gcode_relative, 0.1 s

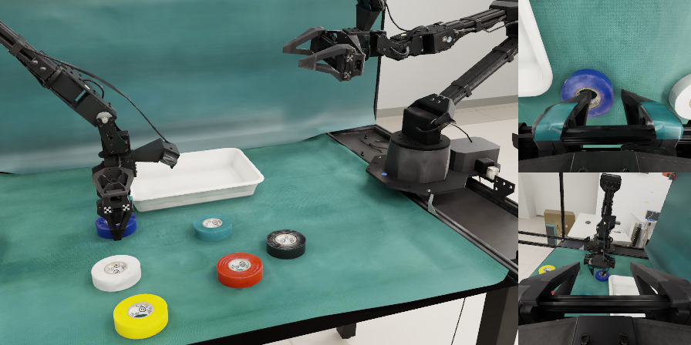R -3 -182 313, -1 100 0, 99 1 14, 69. L -3 168 17, 0 0 -100, -100 1 0, 45. Camera -870 168 480, 88 -28 -39, -31 -95 -1

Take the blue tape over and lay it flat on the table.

T1 G91 G1 X0.0 Y0.0 Z0.0 A0.0 B0.0 C0.0 S67.1
T2 G91 G1 X0.1 Y-0.5 Z0.4 A0.0 B0.0 C0.0 S39.4
